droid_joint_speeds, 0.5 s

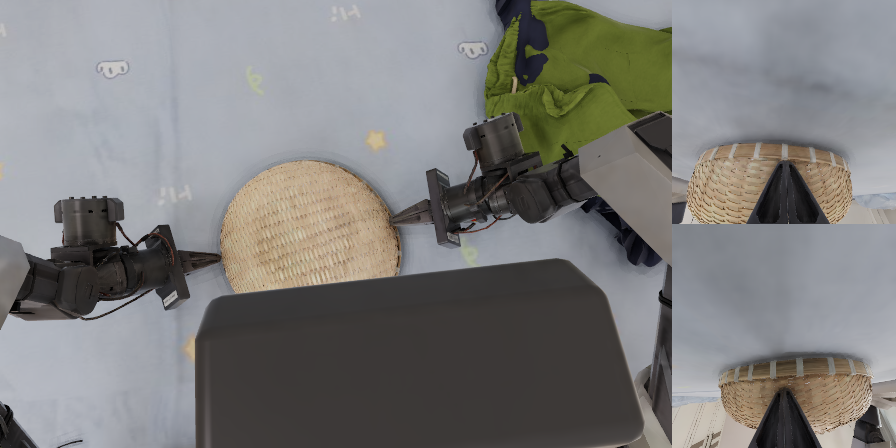R joints 18 119 -54 -14 47 116, 321 -87 40, -2 83 -56, -100 0 3, 0. L joints -5 110 -35 -20 -41 -116, 294 193 35, 14 -69 -71, 97 24 -4, 0. Camera 175 23 749, 21 -2 -98, -12 -99 0

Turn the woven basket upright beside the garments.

[0.05, -0.06, -0.15, 0.37, -0.41, -0.09, 1.00, 0.10, 0.00, -0.01, 0.09, -0.02, 0.09, 1.00]
